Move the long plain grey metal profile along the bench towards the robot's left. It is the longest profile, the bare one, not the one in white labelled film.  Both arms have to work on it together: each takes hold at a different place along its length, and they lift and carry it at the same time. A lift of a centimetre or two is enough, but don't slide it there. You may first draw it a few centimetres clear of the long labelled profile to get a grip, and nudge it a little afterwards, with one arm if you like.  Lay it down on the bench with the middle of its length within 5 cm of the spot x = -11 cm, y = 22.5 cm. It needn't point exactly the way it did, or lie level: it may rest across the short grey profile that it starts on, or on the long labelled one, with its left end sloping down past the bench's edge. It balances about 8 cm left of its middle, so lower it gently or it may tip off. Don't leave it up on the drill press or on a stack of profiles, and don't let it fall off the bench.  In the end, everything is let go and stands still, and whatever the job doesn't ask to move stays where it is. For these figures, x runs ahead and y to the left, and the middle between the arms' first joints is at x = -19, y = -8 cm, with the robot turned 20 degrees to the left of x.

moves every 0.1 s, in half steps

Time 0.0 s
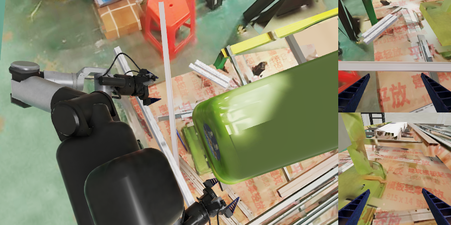C578 R567750219581525553555497417104e457703149 L489756332578561512512504401103e383671311

R478502486489490503460 L501498537499486502460
R456504472478478506460 L500496575497474501460
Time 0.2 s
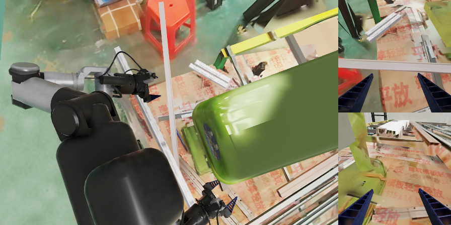C578 R564750217578529555559493420081e458700145 L489756337577562516519503402080e383672311

R446502469476474507460 L506492590497468501467
R447502471476472507473 L502494588497468501486
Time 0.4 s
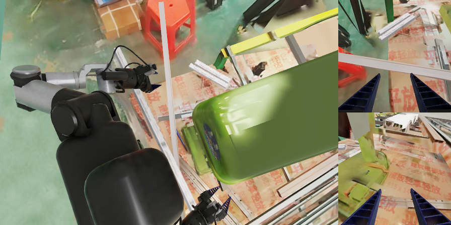C578 R559751214572536559567488427054e461693135 L489755346574562524530501405059e384676309

R452504472475472509485 L505492583497468501495
R456504472473474508495 L504496582499468502500
